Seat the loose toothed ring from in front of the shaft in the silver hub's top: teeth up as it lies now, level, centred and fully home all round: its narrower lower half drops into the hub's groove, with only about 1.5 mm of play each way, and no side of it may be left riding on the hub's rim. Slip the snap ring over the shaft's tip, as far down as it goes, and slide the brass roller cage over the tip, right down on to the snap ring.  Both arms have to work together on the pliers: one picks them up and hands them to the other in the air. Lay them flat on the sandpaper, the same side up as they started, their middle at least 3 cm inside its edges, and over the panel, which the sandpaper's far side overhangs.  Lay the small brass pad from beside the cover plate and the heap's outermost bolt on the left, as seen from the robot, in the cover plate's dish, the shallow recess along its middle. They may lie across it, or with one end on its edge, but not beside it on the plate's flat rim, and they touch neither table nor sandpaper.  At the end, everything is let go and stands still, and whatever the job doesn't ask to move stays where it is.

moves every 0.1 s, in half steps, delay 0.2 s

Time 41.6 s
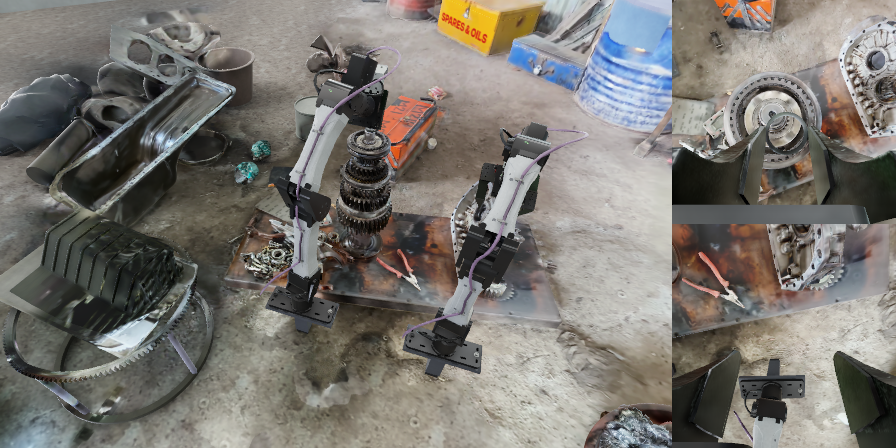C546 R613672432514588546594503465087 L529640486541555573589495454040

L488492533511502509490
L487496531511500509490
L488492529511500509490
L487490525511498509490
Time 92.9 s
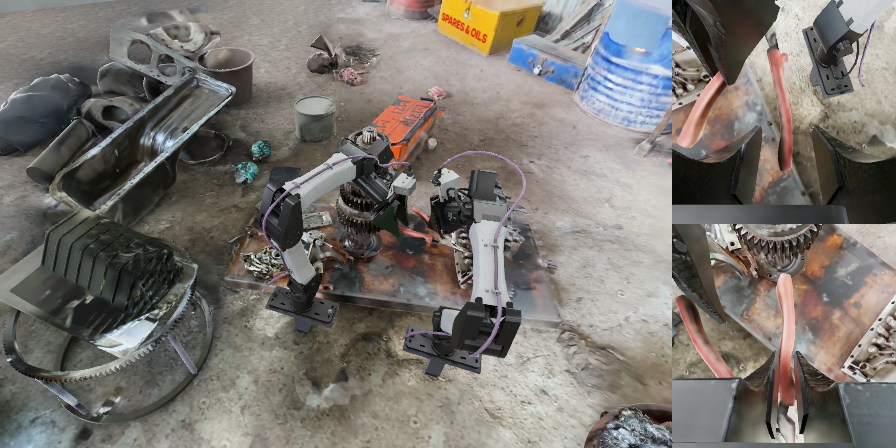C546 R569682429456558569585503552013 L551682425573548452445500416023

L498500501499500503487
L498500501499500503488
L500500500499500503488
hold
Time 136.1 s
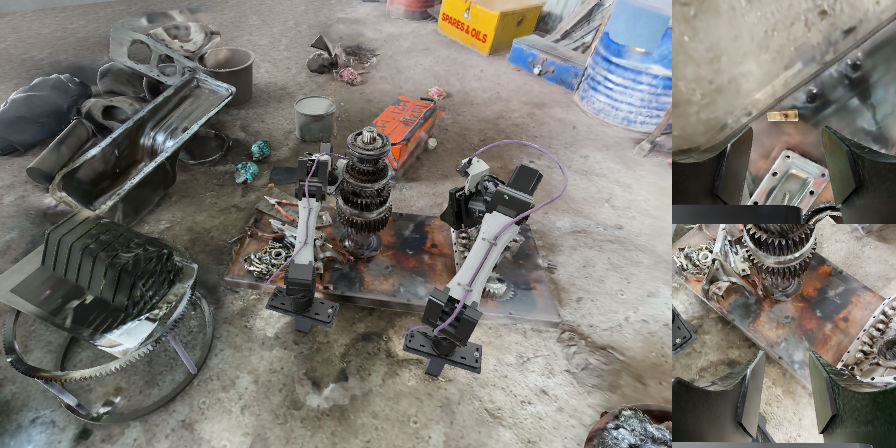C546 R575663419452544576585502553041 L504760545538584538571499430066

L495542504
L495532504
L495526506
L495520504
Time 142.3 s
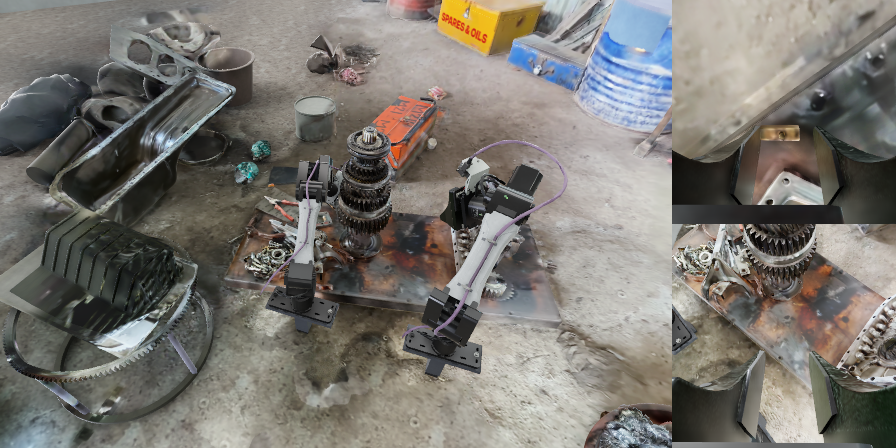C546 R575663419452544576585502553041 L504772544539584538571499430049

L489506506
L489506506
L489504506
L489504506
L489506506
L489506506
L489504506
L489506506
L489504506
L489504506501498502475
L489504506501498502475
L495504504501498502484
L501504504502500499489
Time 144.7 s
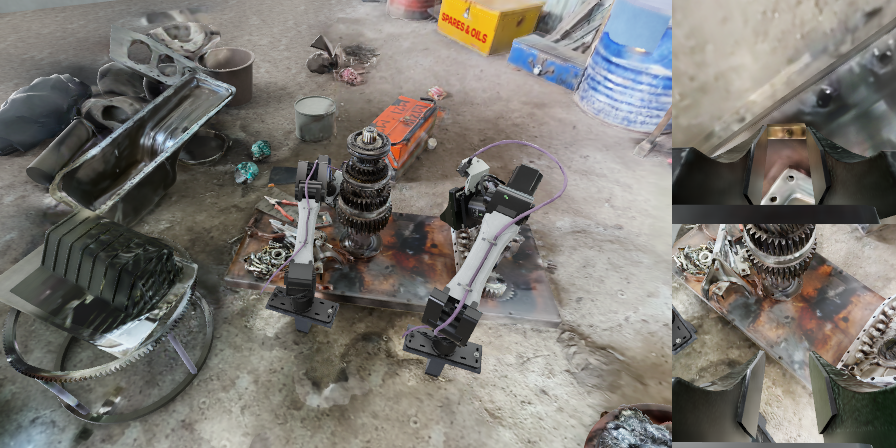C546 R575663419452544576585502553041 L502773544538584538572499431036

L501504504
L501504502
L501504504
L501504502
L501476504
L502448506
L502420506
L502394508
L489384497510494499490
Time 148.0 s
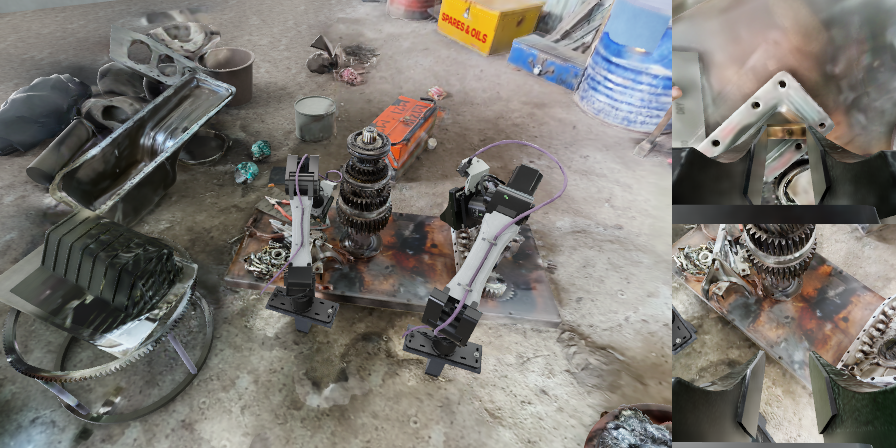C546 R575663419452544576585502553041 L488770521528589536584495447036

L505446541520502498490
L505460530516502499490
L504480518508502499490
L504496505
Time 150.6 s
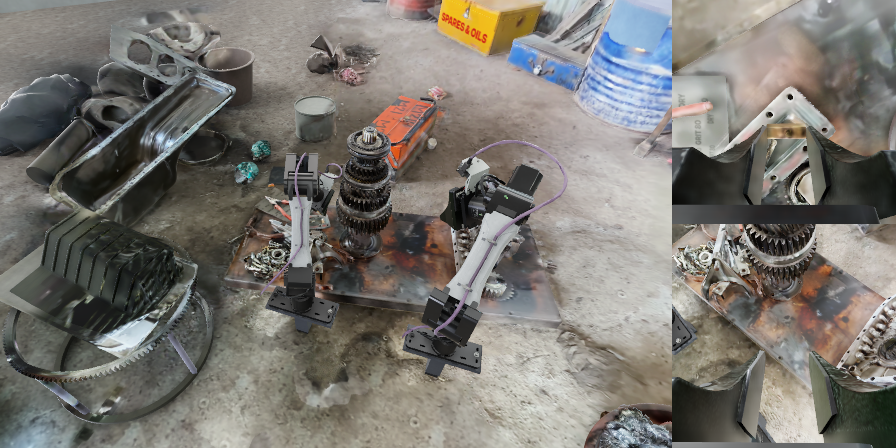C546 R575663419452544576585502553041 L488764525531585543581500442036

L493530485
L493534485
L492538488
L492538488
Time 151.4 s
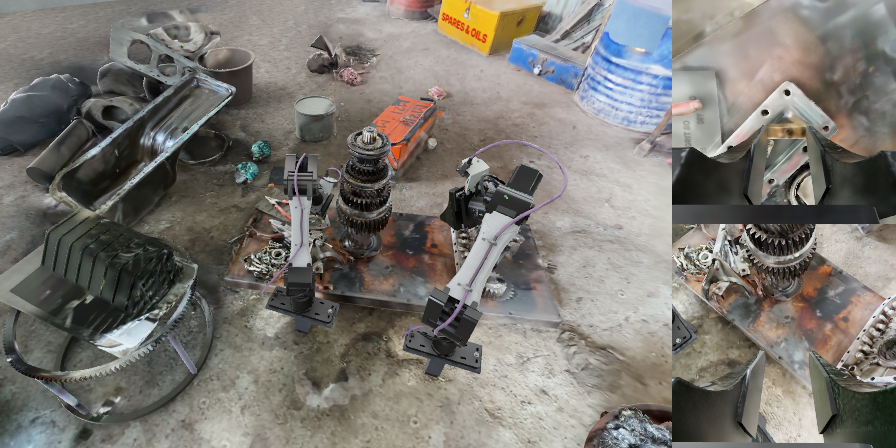C546 R575663419452544576585502553041 L488767524532585542581499441036

L493520490
L493520490
L493518492
L494512495
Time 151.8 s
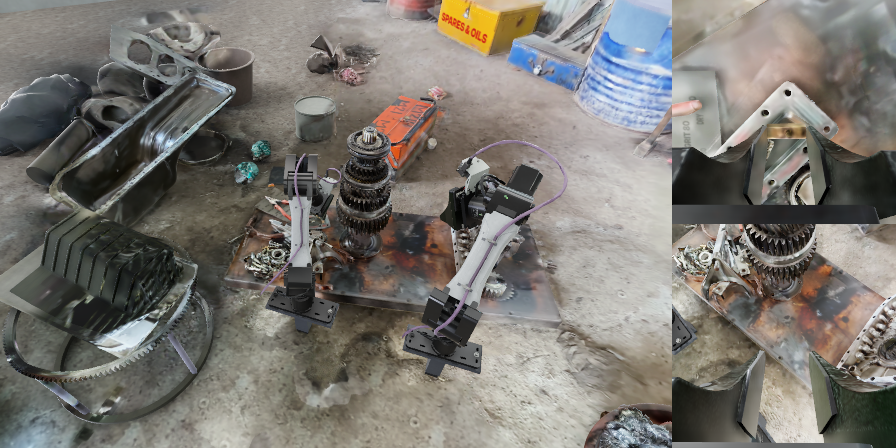C546 R575663419452544576585502553041 L488768523532585542581499441036

L498504501
hold
hold
hold
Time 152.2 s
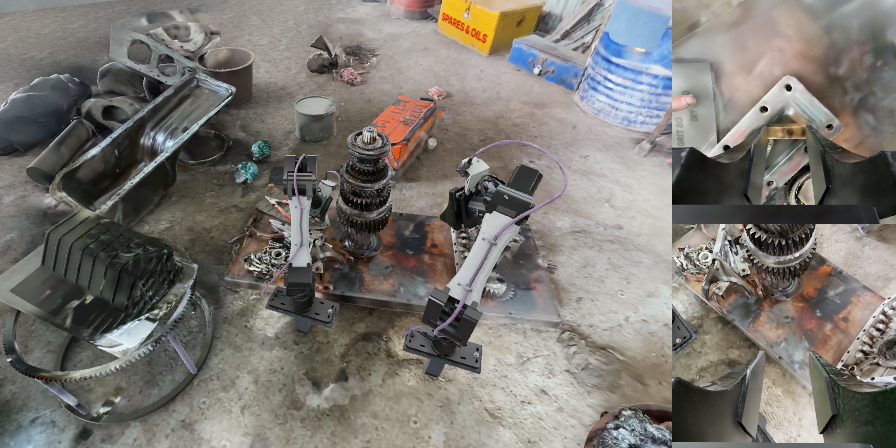C546 R575663419452544576585502553041 L487769523532585543581499441036

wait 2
L502502499
L502506499
L503506503
L504506507
L506504513
L507504517
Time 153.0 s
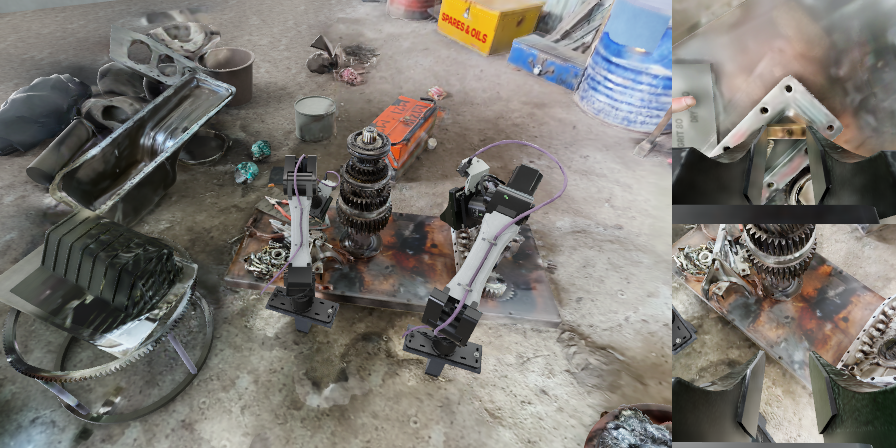C546 R575663419452544576585502553041 L487770523532585543581499441036

L509502522
L509504522
L507504517
L505504509
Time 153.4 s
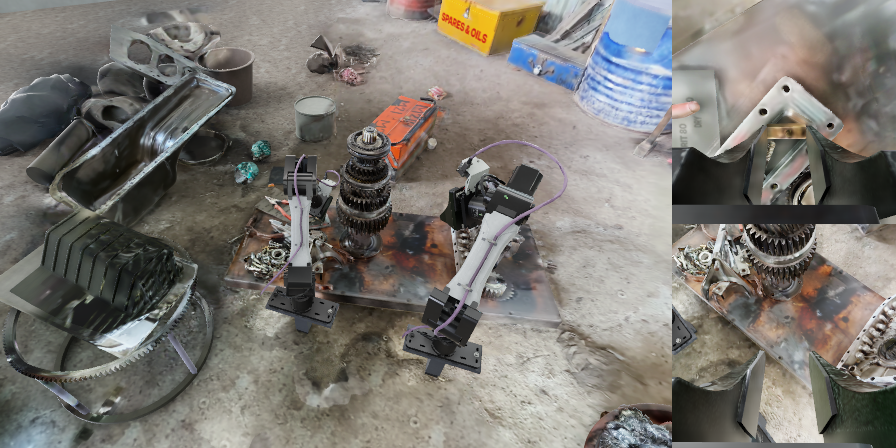C546 R575663419452544576585502553041 L488770525532584544581500441036

L506502505
L505504503
L505502503
L505504503
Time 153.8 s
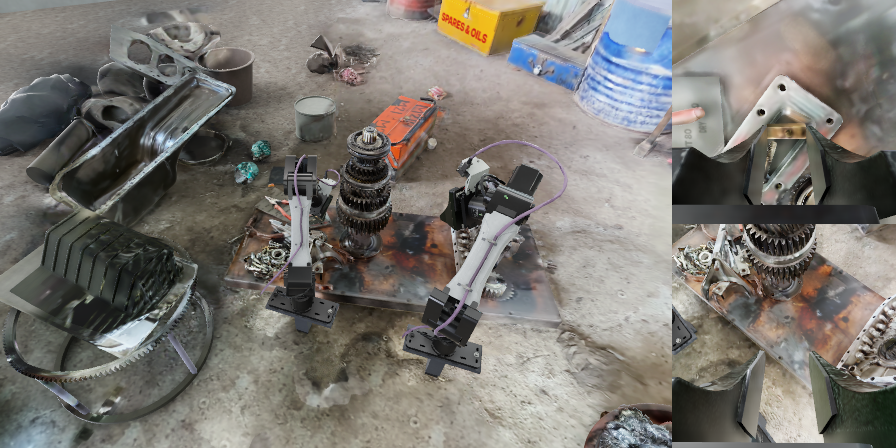C546 R575663419452544576585502553041 L488770526532584544581500441036

L504502501
L503502497
L503504495
L503502495
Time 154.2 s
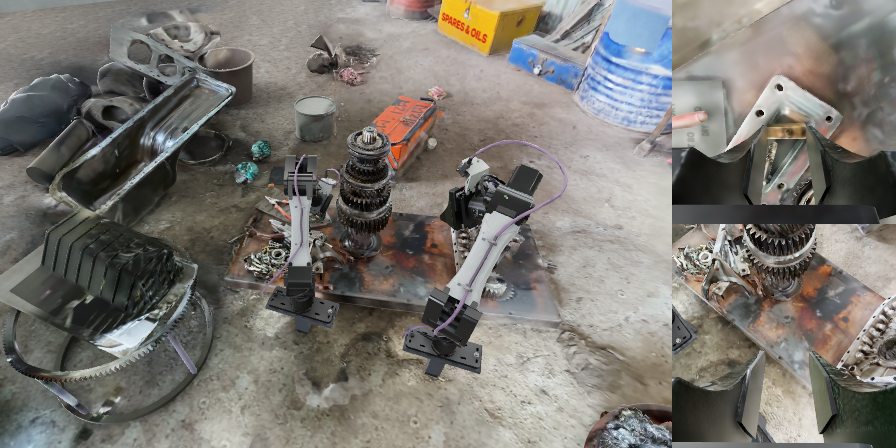C546 R575663419452544576585502553041 L488770527532584544581500441036

L501502496
L498502494
L498502494
L497502497
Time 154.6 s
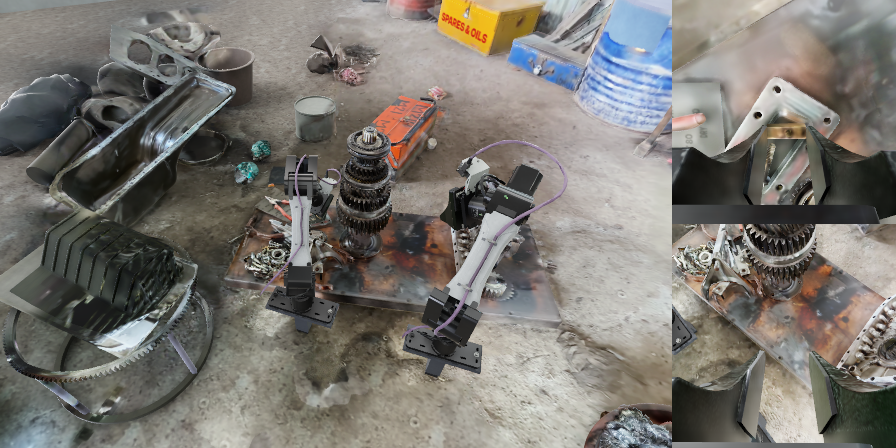C546 R575663419452544576585502553041 L488770527532584544581500441036

L497502497501500502514
L497500499501500502508
L497502497501500502505
L492502496
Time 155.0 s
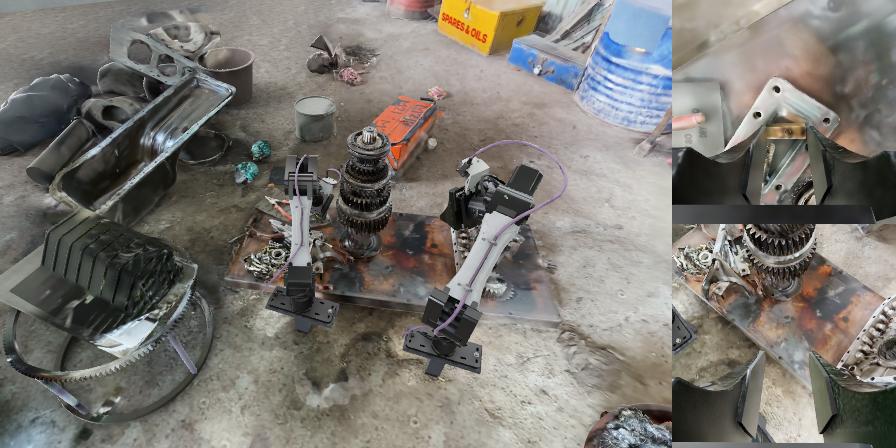C546 R575663419452544576585502553041 L489770527532584543581499441046

L494502495
L494502495
L494502495
L496488495
L498474494
L499454496
L499432498
L500402500502500499520
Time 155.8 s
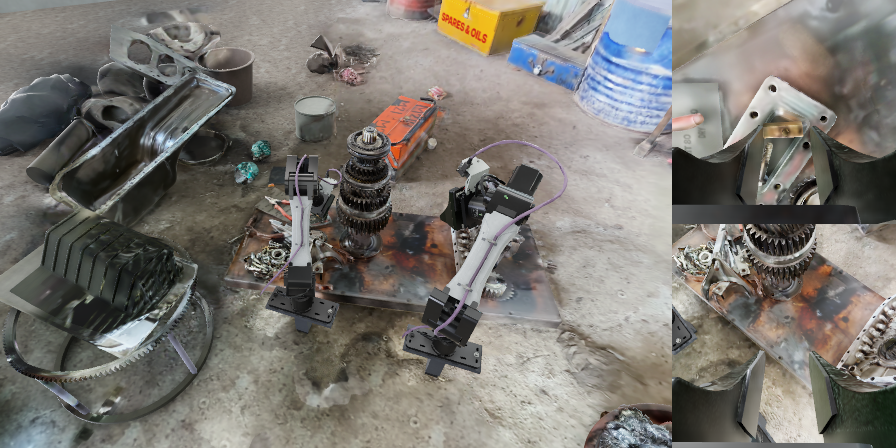C546 R575663419452544576585502553041 L489770526532585543581500441044

L502372512506500500520
L502346525512502498529
L502332533516502499517
L501366531516502499510
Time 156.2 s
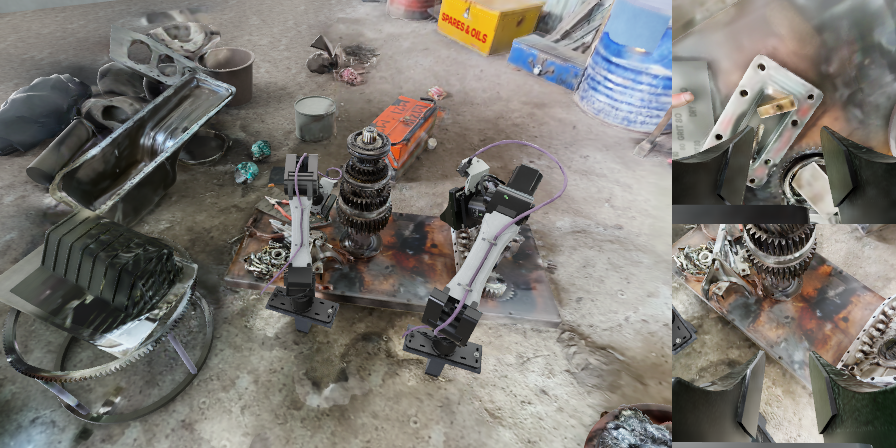C546 R575663419452544576585502553041 L488762522531588537581496442069

L503404522514502498500
L501438516510502499500
L503450516510502499500
L503448524514502498500
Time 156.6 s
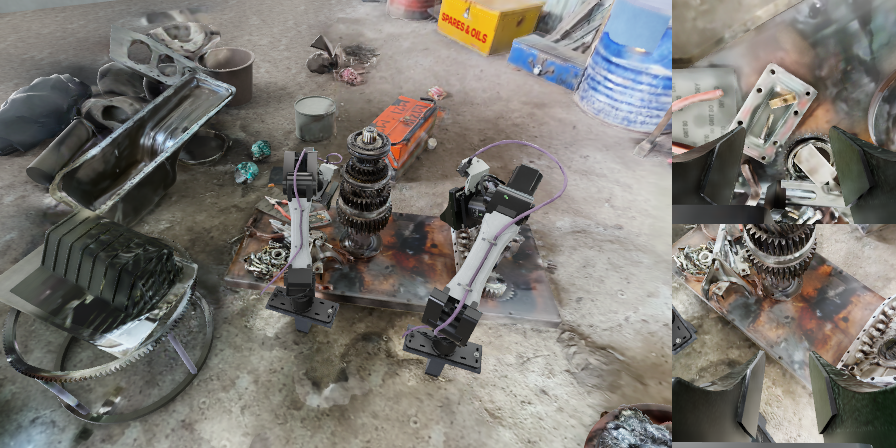C546 R575663419452544576585502553041 L488752523531587538581497442079

L503446529516502497500
L503448529516502497500
L504452526514502498500
L503470516510502499500
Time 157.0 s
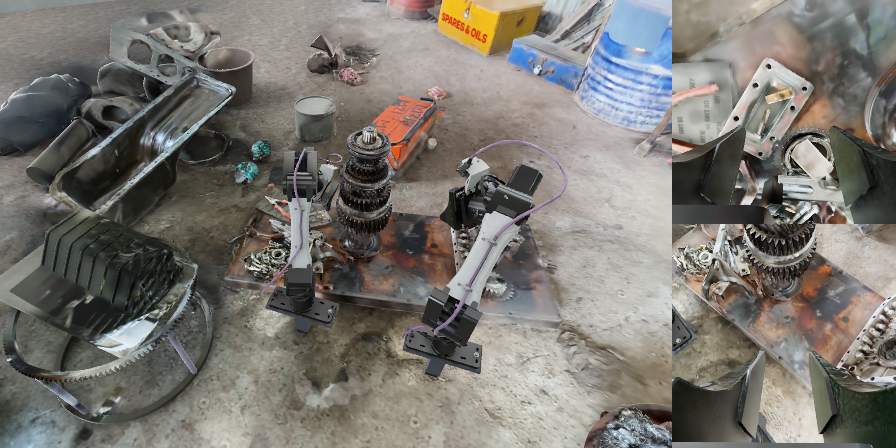C546 R575663419452544576585502553041 L488749524531587539581498442079

L504490505
L504506499
L503510497
L503510497
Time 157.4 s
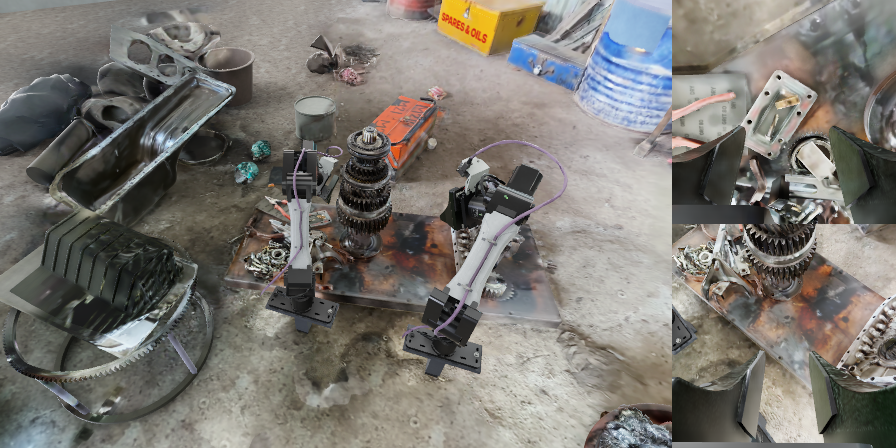C546 R575663419452544576585502553041 L488744527531585544581500442079

L503510497
L501510497
L501510497
L501510497
L501510497
L501510497
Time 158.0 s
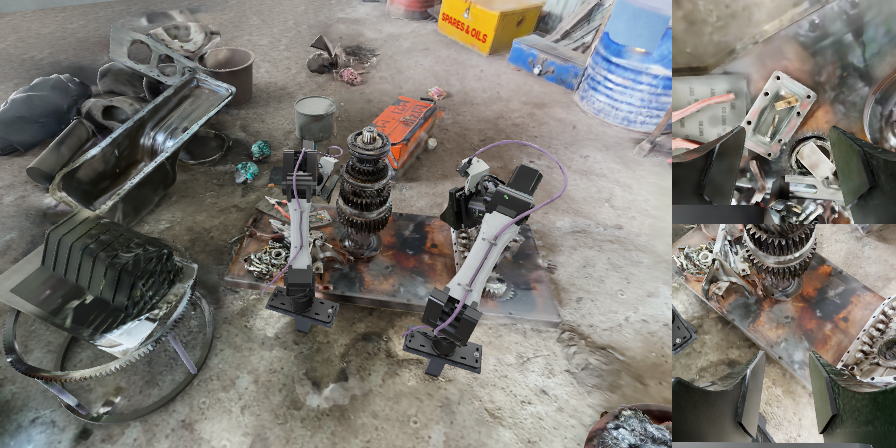C546 R575663419452544576585502553041 L489744527532584543581500441079

L499510498
L499508498
L500506500
L500506500
L500504500
L500504500
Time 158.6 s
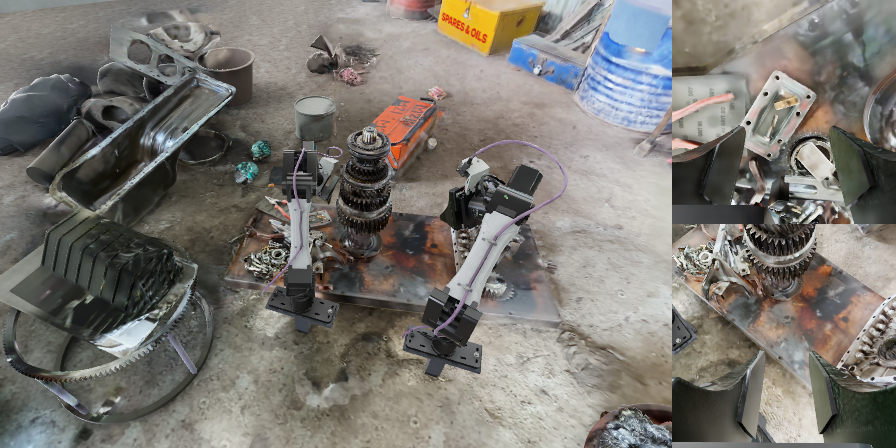C546 R575663419452544576585502553041 L489745527532584544581500441079

L499506498
L499504498
L499504498
L499504498
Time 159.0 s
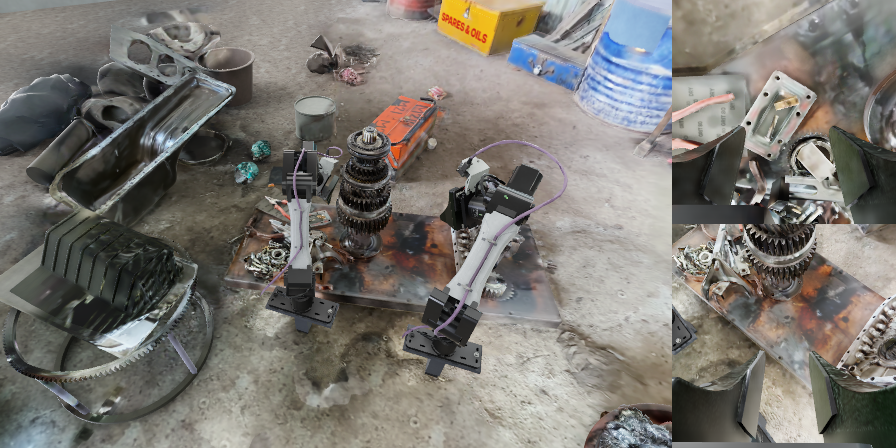C546 R575663419452544576585502553041 L489745527532584544581500441079

L499504498
L499504498
L499504498
L500504500
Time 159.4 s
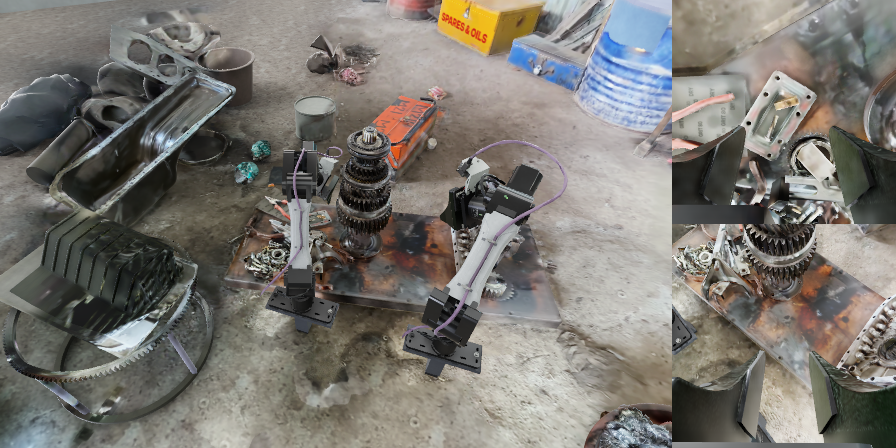C546 R575663419452544576585502553041 L489745527532584544581500441079

L499504498
L499504498
hold
hold
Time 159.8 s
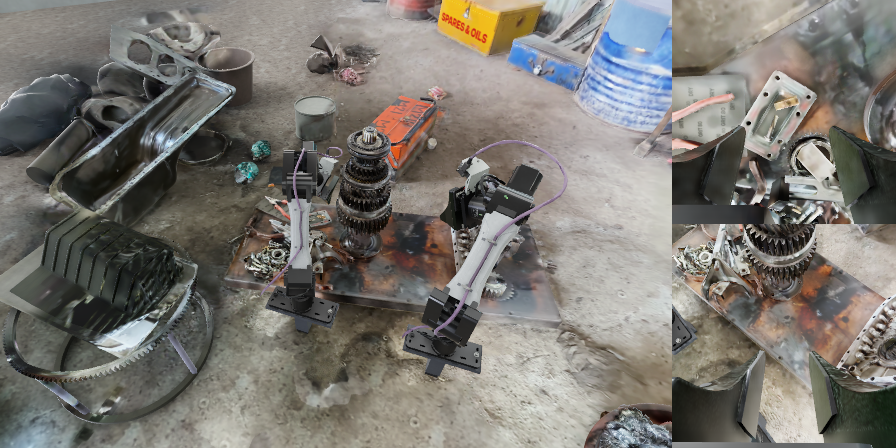C546 R575663419452544576585502553041 L489745527532584543581500441079

done
